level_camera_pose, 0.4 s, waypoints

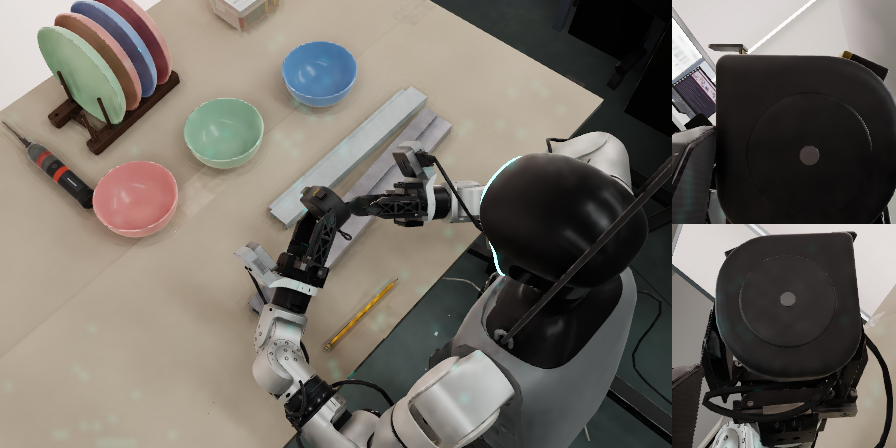R 33 876 540, -93 -29 -24, -38 77 51, 71. L -21 856 515, 34 -41 85, 41 -75 -52, 58. Camera 1026, 0 86 51, 100 0 0
R508719385407471476462577551071 L495714379534459585541425448058

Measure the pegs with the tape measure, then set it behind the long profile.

R507717385408468476461576552072 L496714379535459584540425447017
